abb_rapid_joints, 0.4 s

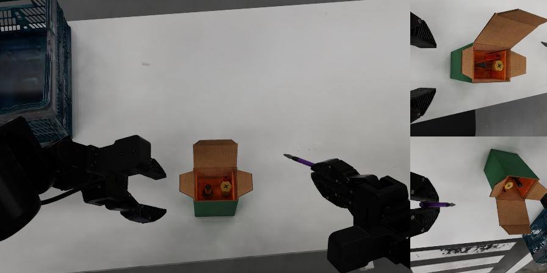R joints 6 -79 41 -140 12 34 1, 368 -205 173, 68 37 -63, 68 -2 73, 7. L joints -52 52 -79 -104 22 27 -43, 383 80 98, -3 -57 -82, -100 7 -1, 60. Camera 146 19 905, 39 -4 -92, -11 -99 0
T_ROB_R: MoveAbsJ [5.8,-79.2,40.8,-140.3,12.3,34.1,1.4], vmax, fine, tool0;
T_ROB_R: g_MoveTo 7.2;
T_ROB_L: MoveAbsJ [-51.7,51.5,-78.9,-103.6,22.1,26.7,-43.3], vmax, fine, tool0;
T_ROB_L: g_MoveTo 59.9;

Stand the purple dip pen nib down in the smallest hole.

T_ROB_R: MoveAbsJ [-10.1,-77.6,45.0,-144.8,44.7,23.7,43.7], vmax, fine, tool0;
T_ROB_R: g_MoveTo 0.0;
